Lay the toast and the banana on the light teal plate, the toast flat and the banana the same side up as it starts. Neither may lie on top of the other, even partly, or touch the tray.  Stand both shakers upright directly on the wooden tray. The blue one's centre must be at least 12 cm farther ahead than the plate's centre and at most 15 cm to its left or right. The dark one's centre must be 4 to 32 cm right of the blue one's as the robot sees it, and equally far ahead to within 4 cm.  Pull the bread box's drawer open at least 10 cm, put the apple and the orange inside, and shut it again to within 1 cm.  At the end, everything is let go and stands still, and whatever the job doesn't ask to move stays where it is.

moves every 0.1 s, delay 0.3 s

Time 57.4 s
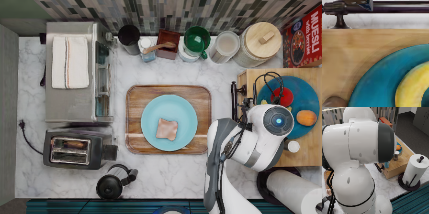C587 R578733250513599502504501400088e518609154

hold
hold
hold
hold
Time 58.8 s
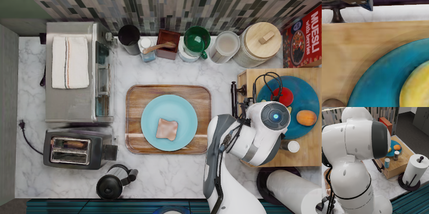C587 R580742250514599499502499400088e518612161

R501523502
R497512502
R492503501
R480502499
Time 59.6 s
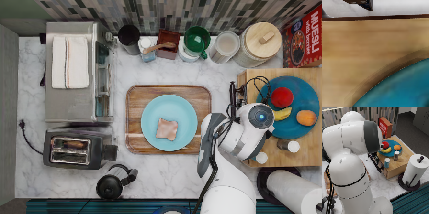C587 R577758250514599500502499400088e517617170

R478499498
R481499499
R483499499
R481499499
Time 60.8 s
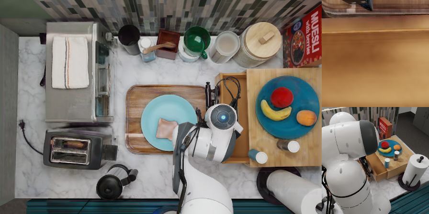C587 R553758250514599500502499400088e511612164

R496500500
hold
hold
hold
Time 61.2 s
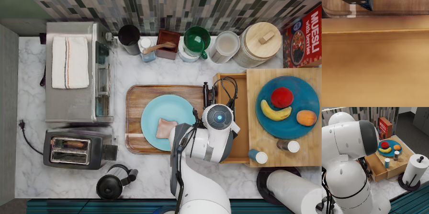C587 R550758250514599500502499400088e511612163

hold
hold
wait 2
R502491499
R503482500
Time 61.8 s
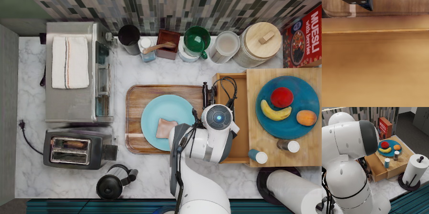C587 R550758250514599500502500400088e511612162

R503463499
R503450499
R514447499500501500500
R526452498499502501500
R535471499
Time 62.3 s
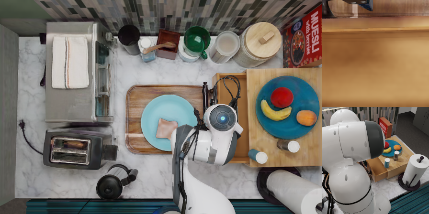C587 R550747250514599501502500400088e513609156

R533483501499501502500
R531490501
R523494501
R522493501500501501500
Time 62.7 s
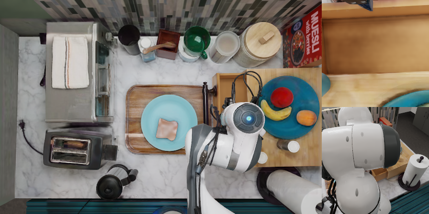C587 R561730249513599500500500400088e517607147

R527495502500502502500
R539493501499502502500
R525495501
R520495503500501502500
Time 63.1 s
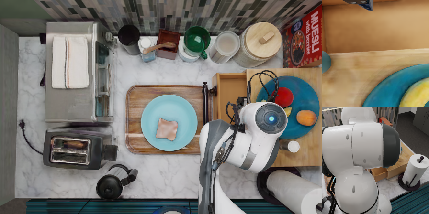C587 R571727249511599500498501400088e518607149

R527495502
R539492500500502502500
R524495501
R520496504
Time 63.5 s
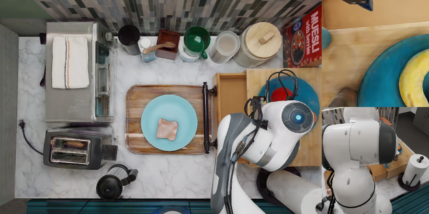C587 R583725250509600500496500400088e519609153

R528495503500501502500
R539493500500502503500
R525494501
R521495503
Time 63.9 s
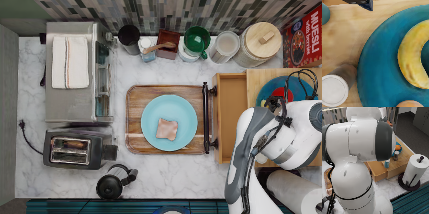C587 R595722250508600500494500400088e521611158

R526494503500501501500
R538493501500502502500
R525495502
R521495504500500502500
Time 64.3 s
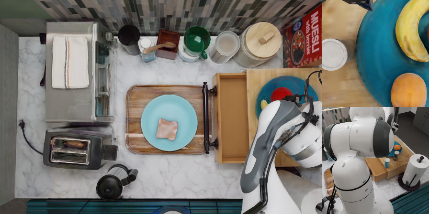C587 R606720250506600500492500400088e524614164

R527494503500501502500
R537493501
R525496502
R515496505500501501500
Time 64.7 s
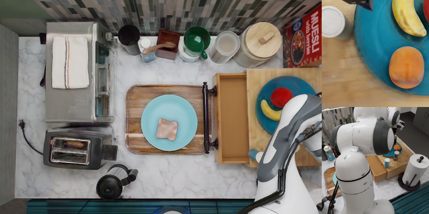C587 R618717250504600500490500400088e528618170

R515496503
R519496501
R515498502500500502500
R510498504
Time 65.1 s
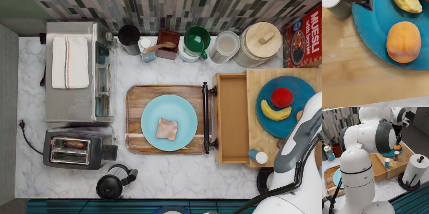C587 R628716250502600500488500401088e534624174

R509497503
R507498502
R506498502
R507499502
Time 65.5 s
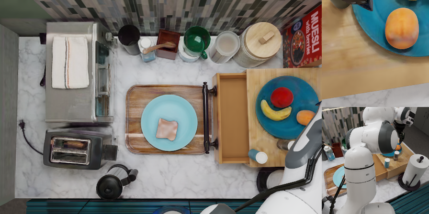C587 R634714250501600500487500401088e539628177

R508499502
R505499502
R501500502
R499500502
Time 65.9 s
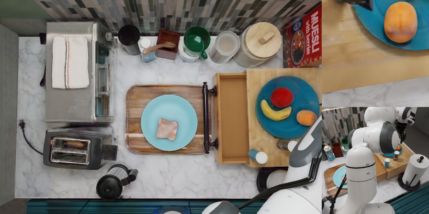C587 R637714250501600500487500401088e541629177

R499500502
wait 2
R500506501
R501513500
R501526500
R501531501
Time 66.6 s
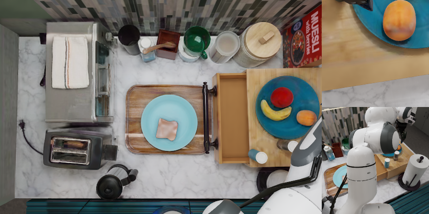C587 R638714250500600500488500401088e542630178

R500527501
R500520501
R500515500
R500515500
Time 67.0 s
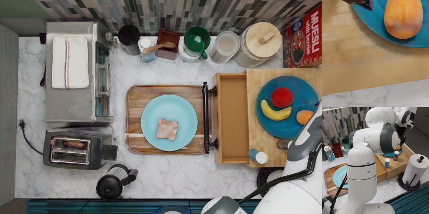C587 R638724250500600499488499401088e542632180

R501513501
R500509502
R500507501
R500508500
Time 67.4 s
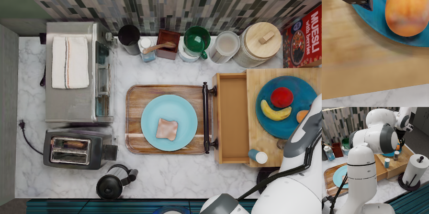C587 R638731250500600499488499401088e542633181

R501508500
R501508501
R501506501
R500503501
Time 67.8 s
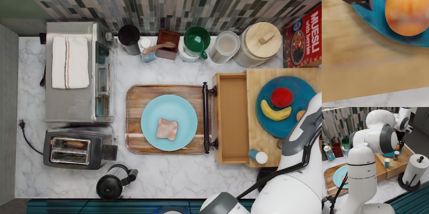C587 R638734250500600499488500401088e542634181

hold
hold
hold
R500500501500500500460
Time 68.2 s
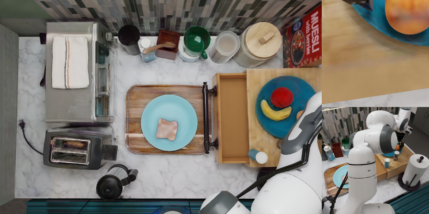C587 R638736250500600499488500401088e543635182

R500500500500500501460
R500500500500500500460
R501500500500500500460
R500500500500500500460
R500501499500500500460
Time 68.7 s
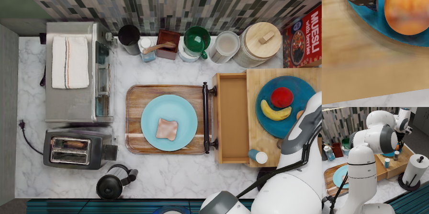C587 R638736250500600500488500401070e543635182

R500501499500500500460
R500501499500500500460
R500501499500500500460
hold
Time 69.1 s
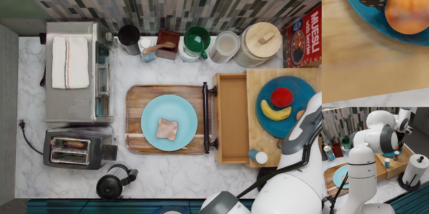C587 R638735250500600500488500401057e543634182

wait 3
R500492500
R500484500
R500463500
R499448500
R499464500
R500490500
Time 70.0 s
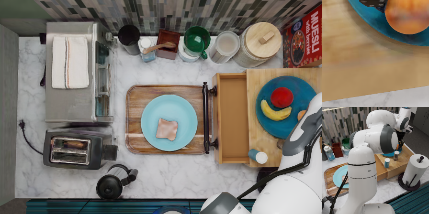C587 R638732250500600500488500401057e543634181

R502507500
R502501502
R500494501
R500498500
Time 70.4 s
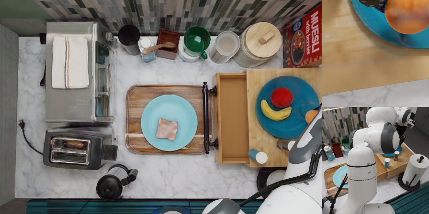C587 R638721250500600500488500401057e542631178

R501502500
hold
hold
hold
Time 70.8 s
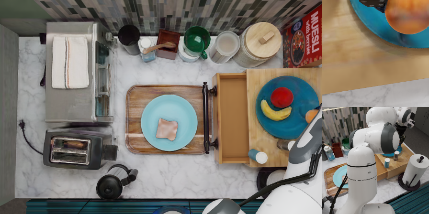C587 R638721250500600500488500401057e542631178

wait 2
R491501499
R482501499
R470501499500498500490
R466500498
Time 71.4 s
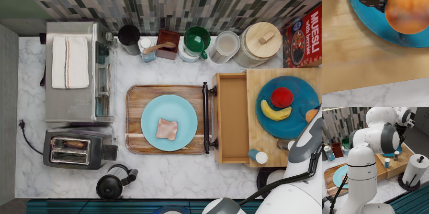C587 R638721250500600500488500401057e542630178

R465502496500498500490
R479501497
R479501497
R473502497501498499490
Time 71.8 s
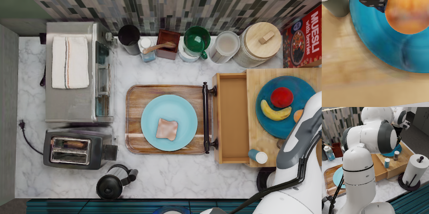C587 R626721250499600499490499400057e535625175

R462502497
R474500498
R479501496500499500490
R474502497500498500490
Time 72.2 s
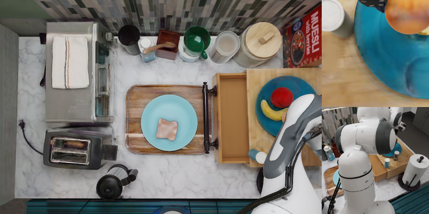C587 R614722249500600500493500400057e530619170

R461502498500497500490
R474500499
R478503497500499500490
R473505497500498500490
